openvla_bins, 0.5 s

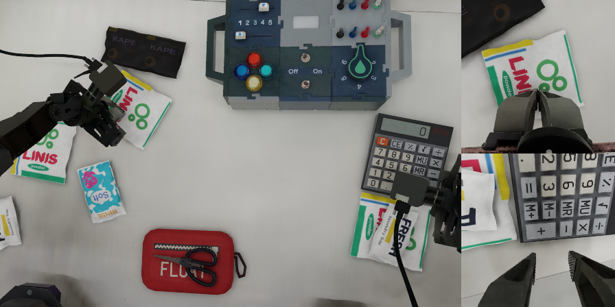R 394 70 737, 21 -9 97, 23 -96 -14, 30. L -237 -86 860, 33 -10 94, 68 72 -16, 0. Camera 860, -13 -10 -99

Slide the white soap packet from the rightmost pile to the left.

113 170 124 110 119 146 175 139 117 118 127 130 128 0
